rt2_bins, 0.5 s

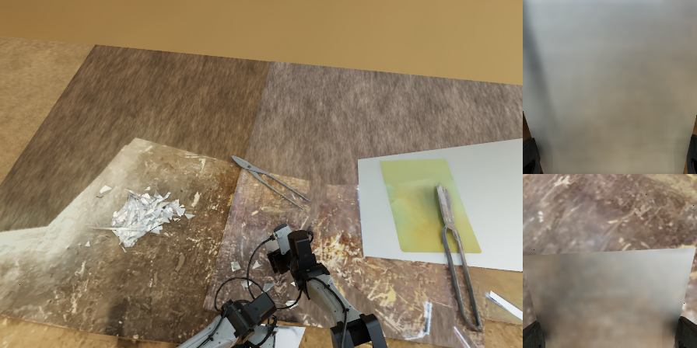R 390 16 62, 53 44 -73, 63 -78 -1, 73. L 118 100 43, -1 6 -100, -100 -6 0, 84. Camera -7 16 1099, 54 8 -84, 15 -99 0

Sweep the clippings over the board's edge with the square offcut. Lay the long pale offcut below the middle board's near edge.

0 128 128 128 128 128 128 113 125 128 106 129 127 127 78
